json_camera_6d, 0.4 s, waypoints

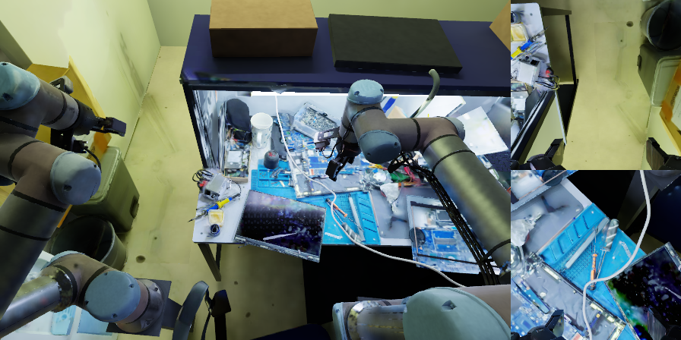R 273 2 889, 5 59 81, -71 59 -38, 88. L -399 -104 744, 0 9 100, -100 -7 1, 87. Camera 992, 2 -54 -84
{"right": {"position": [0.273, 0.002, 0.889], "rotation": [0.700, 0.555, -0.450, -0.713, 0.587, -0.383], "gripper": 0.088}, "left": {"position": [-0.399, -0.104, 0.744], "rotation": [-0.066, 0.994, -0.092, -0.998, -0.066, 0.006], "gripper": 0.087}}

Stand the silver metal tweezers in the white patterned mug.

{"right": {"position": [0.126, 0.106, 0.944], "rotation": [0.886, 0.005, -0.463, -0.271, 0.816, -0.511], "gripper": 0.088}, "left": {"position": [-0.399, -0.104, 0.744], "rotation": [-0.066, 0.994, -0.092, -0.998, -0.066, 0.006], "gripper": 0.087}}
